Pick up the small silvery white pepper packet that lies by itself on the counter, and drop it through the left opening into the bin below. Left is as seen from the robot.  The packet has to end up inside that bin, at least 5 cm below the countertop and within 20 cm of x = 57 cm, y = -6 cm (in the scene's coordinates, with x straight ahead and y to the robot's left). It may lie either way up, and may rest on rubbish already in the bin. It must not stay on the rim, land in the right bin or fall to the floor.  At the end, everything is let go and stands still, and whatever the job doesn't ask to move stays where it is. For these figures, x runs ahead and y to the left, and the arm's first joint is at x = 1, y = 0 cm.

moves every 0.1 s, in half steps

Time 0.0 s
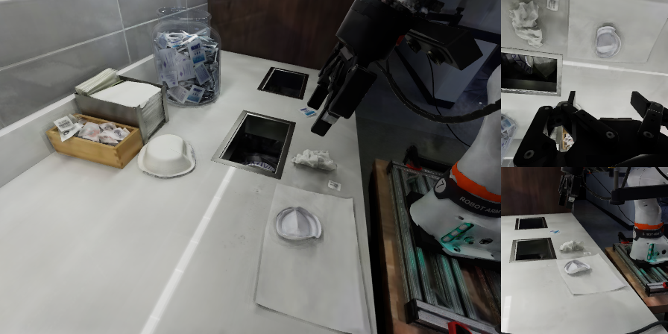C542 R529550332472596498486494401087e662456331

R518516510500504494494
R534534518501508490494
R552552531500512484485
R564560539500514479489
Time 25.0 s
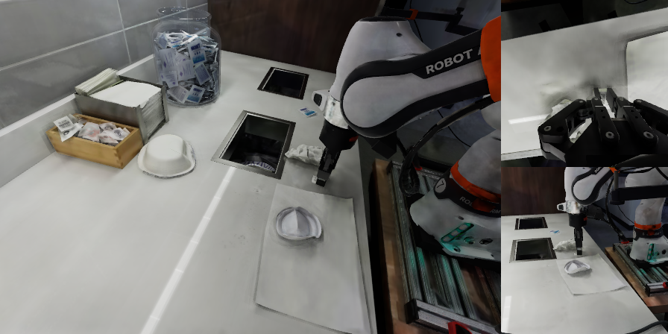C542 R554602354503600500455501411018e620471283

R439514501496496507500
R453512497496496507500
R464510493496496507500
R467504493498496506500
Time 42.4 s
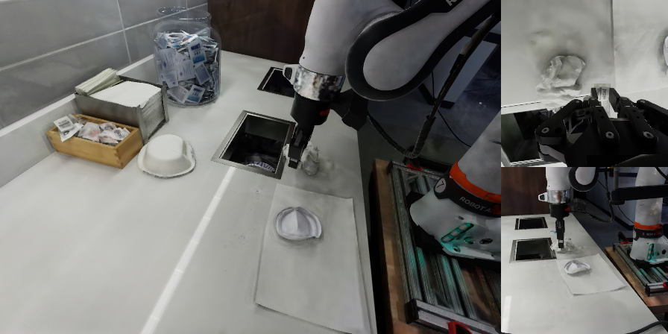C542 R536592358499600498459497409026e621450329

R509490502
R507490504
R507490504
R507488504
R507488504
R507490504
R506490502
R506490502
R506490502
R506490502
R506490502
R506490502
R506492502
R504496501
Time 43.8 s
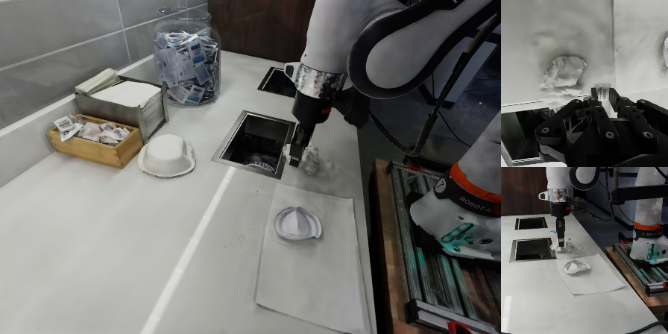C542 R536591358499600498459498409026e622450328

R504498501
hold
hold
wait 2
R487486518
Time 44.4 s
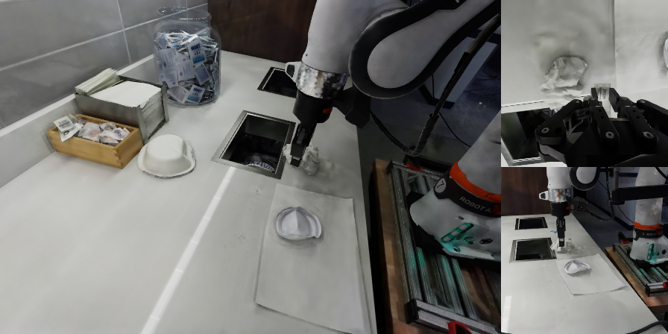C542 R537590358499600499459498409026e622450328

R473474535
R455468556
R441470573
R437478581
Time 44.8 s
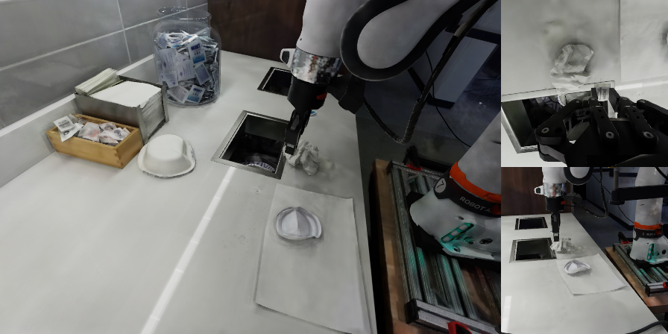C542 R532585365498600500459499409026e622450329

R433498582
R429514584
R429526581495500496490
R429542578494500495490
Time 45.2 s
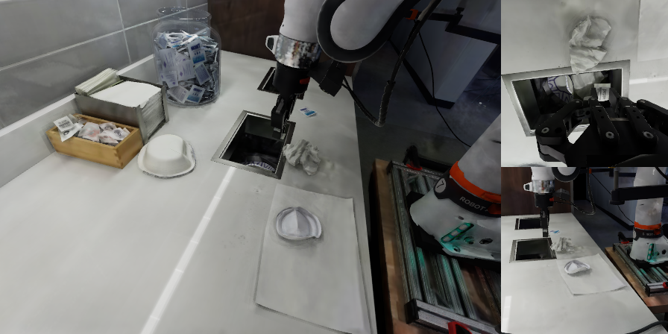C542 R525584376498600501461500408026e616451338

R427556574495502496490
R428562570495504496490
R435572558496504499490
R442576548
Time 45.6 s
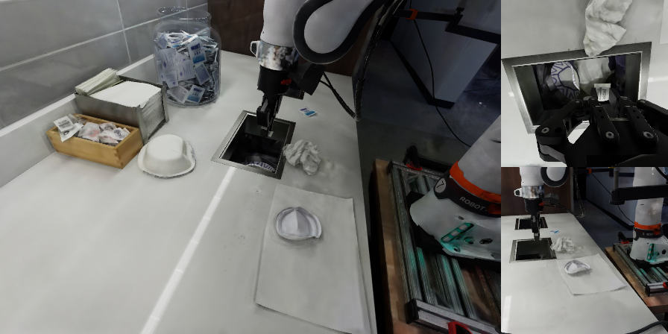C542 R519590385501600500461500408026e607454350

R453562531
R460544519
R466526513499504504540
R470514511502504504540
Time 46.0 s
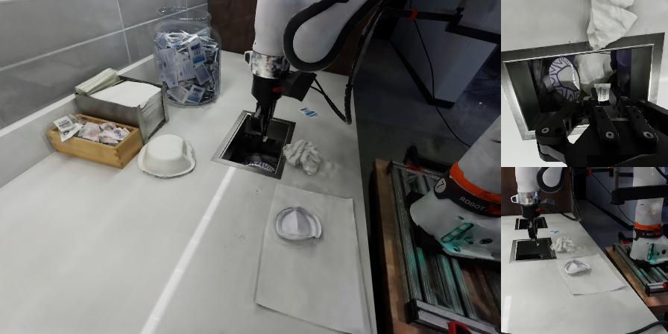C542 R517595387502600498461498408030e603457357

R473502511502502504540
R477494509502502504540
R478466508502502504540
R482438506502502504537
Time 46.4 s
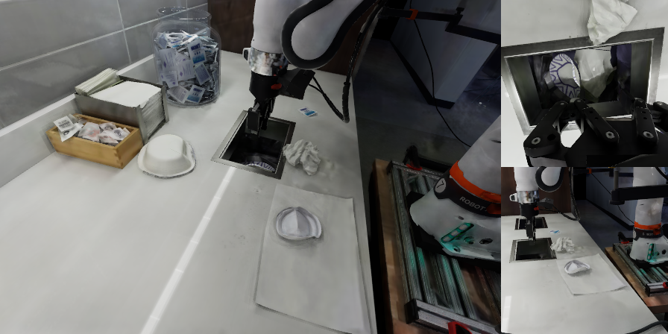C542 R515593388500600498460498408063e604456356

R492398501500502503528
R501368498502502501520
R506394500502500501511
R506432502
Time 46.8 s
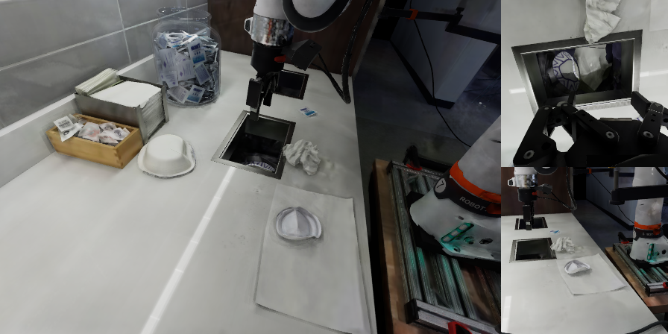C542 R514579388500600498460498409088e609453348

R504474501
R503502503
R500514503
R500514503
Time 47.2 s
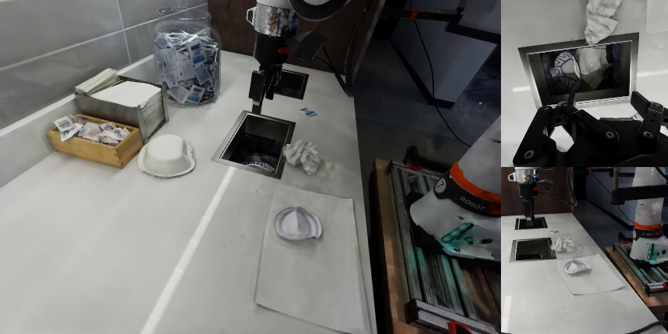C542 R515574388499600499460499408088e612452345

R497512503
R496512505
R496510505
R495510503
R495510503
R495510503
R495510503
R495510503
R495510503
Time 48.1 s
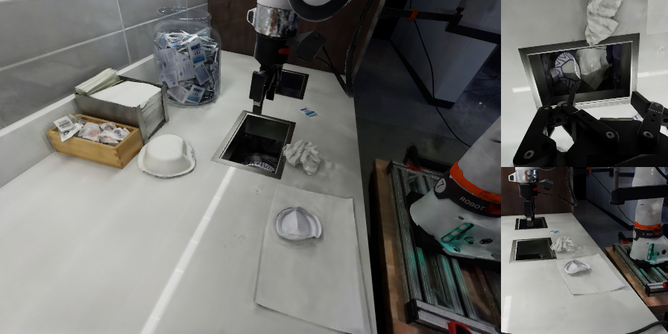C542 R516575388500600499460499408088e611452345

R493510502
R493508502
R492504501
R490500502
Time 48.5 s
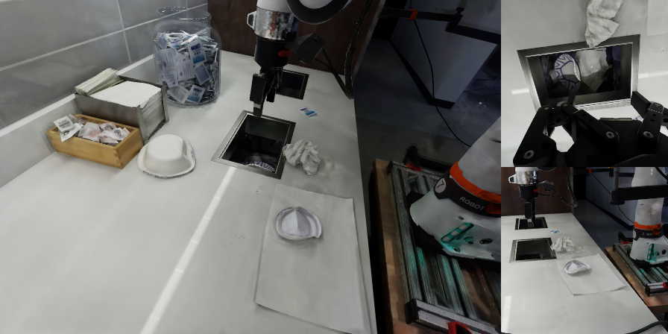C542 R516576388500600498460498408088e611452346

R490498502
R489498504
R489498504
R492498504
R492500504
R492500504
R508504491510502498500
R524506478518504494500
R548512462530506489500
R570514452540508484500
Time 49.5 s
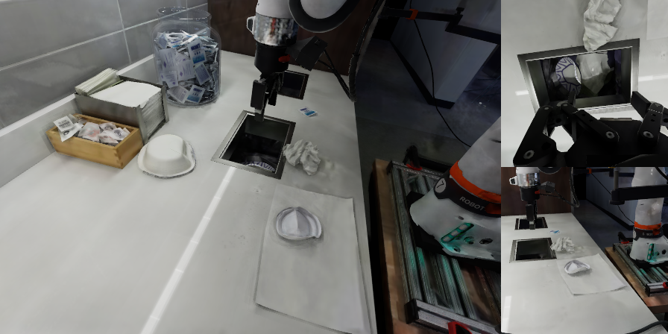C542 R517577385503600501459502409088e611452345

R566508459539506488500
R572506458542506488500
R578506464544508488500
R569504471540508490500
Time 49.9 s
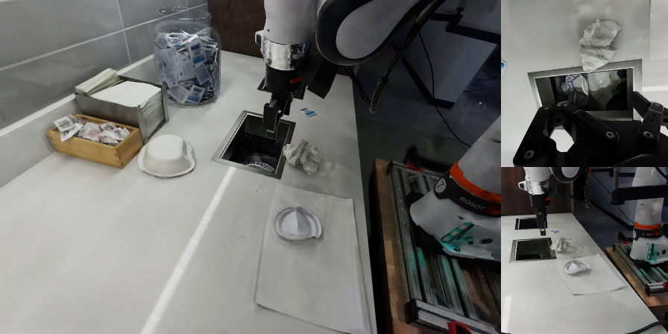C542 R527581376513597519459523412088e614451336

R569510474532506493500
R564510480522506495500
R558510487518506497500
R550508490516506500500
